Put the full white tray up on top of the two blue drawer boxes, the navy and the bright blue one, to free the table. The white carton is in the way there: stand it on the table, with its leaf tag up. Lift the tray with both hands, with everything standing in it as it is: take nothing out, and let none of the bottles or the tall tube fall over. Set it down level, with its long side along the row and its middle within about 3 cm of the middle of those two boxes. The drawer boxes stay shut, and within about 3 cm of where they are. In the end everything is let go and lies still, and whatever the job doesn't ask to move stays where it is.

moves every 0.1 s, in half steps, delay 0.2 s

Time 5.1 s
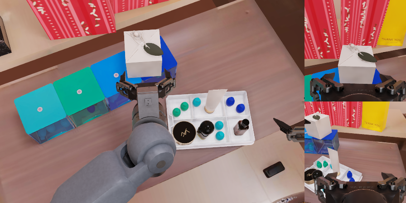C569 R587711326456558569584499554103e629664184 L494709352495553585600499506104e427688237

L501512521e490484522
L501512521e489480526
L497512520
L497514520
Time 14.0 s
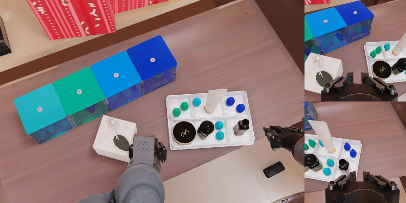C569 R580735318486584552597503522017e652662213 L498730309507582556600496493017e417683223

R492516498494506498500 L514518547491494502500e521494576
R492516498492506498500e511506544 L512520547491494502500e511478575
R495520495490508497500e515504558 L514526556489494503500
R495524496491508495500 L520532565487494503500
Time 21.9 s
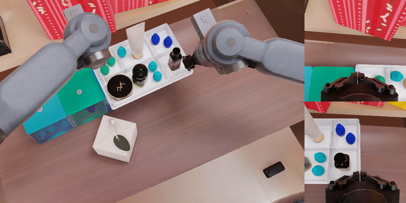C569 R525724365485593533590499544003e623656311 L454724363486594530590499544003e414634270

R487504511 L488508505
R489508509e492472514 L491514504
R490510508e493462517 L491516504
R495504509502498501498 L495512505
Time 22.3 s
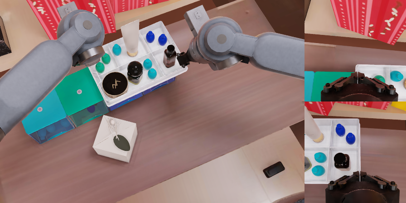C569 R522725367484593533590500545003e620652315 L451725365486594530590499544003e414634270

R495502509 L495508503
R496506505e495472511 L498510501
R497508503e494464515 L498512499
R499504504 L500512500
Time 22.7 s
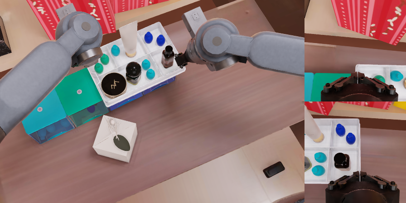C569 R521727368484593533589500545003e619648317 L450727365486594530590499545003e414635270

L502508501
L502508501
L502506499
L502506499
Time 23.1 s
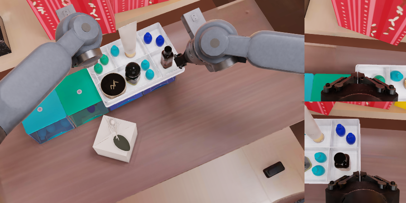C569 R520728368483593534589499545003e619644318 L450728366486594530590499544003e415635270

L502506499
L502506499
L502506499
L501506496
L501506496
L501504496
L501504496
L501504496
L501504496
L501504496
L501504498
L502504499
L501502498
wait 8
R500502500500500500514 L501502498500498500514
R500502500500500500514 L501502498500498500514
R501500498500500500512 L499498502500500500512
L498492506
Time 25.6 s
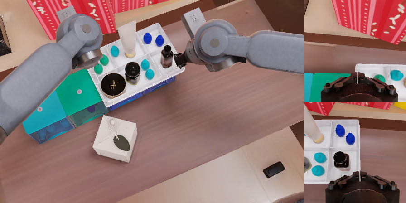C569 R520728369483593534589499545008e619644318 L450729365486595530589499545008e415636270

L498492508
L498490508
L498490508
R502486494 L499478504
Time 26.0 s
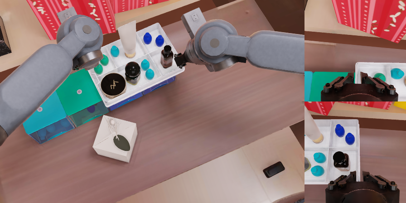C569 R520728369484593534589499545015e619643318 L450730365487595529590499544016e415636269

R505472491 L500464500
R509442484 L502434492
R514420479e523442500 L506412485
R528414487502498501540e535432495 L491404479506500502540
R546418500502500499540 L476410473506500502540
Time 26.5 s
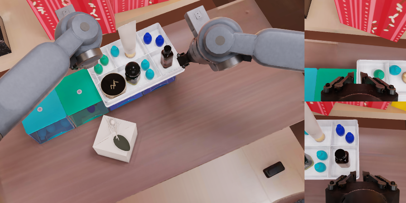C569 R522722365484593533589500545015e621640317 L451723361487595528589500545016e413633268

R541444503501500498540 L473434478504498501540
R524460502502498501523 L485452488502500499523
R510480501500498500511e512472495 L493474496502500501512
R502490501e504476499 L493484504
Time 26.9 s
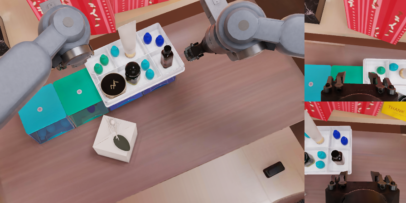C569 R530708365484593534589499545060e628631315 L447710356486595529589499545060e408627262

L500488508
L498488508
L496490507
L496490507
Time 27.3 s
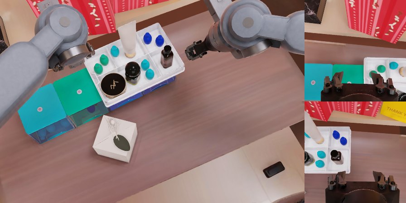C569 R530707365484593533589499545066e629628315 L447708355486595529589499545067e407626261

L496488507
L496488507
L496490507
L496490507
L496490507
L496488507
L496488507
L498492506
L498494506
L496494505
L496492505
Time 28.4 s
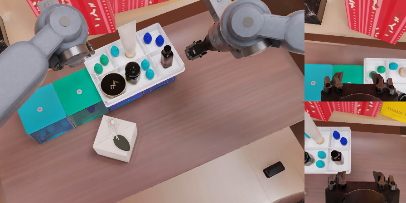C569 R530707365484593533589499545066e629627315 L447708355486595529589499545067e407626261

L499494504
L499494504
L496494505
L496494505
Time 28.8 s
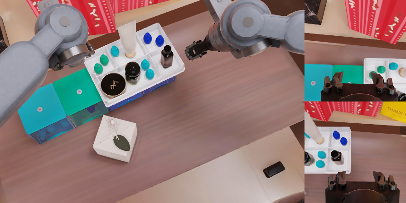C569 R530707365484593533589499545066e629627315 L447708355486595529589499545067e407626261

L499494504
L499494504
L496494505
L496494505
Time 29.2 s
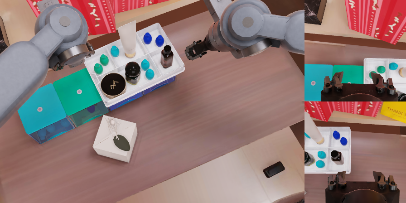C569 R530707365484593533589499545066e629627315 L447708355486595529589499545067e407626261

L499494504
L499494504
L499494504
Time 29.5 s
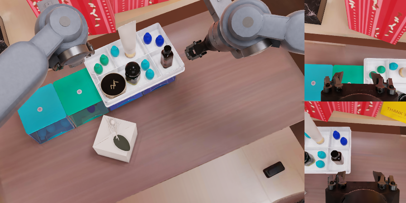C569 R530707365484593533589499545066e629627315 L447708355486595529589499545067e407626261

L496494505
L496494505
L499494504
L499494504
L499494504
L499494504
L499494504
done
